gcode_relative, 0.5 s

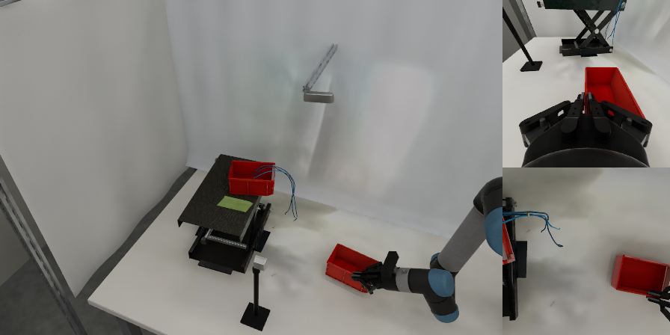R 604 98 93, 82 -16 -54, -17 -99 3, 7. Camera 628 969 1218, 31 -72 -63, -92 -39 -1

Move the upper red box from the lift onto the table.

G91 G1 X-1.0 Y0.0 Z-6.0 A0.0 B0.0 C0.0 S0.0
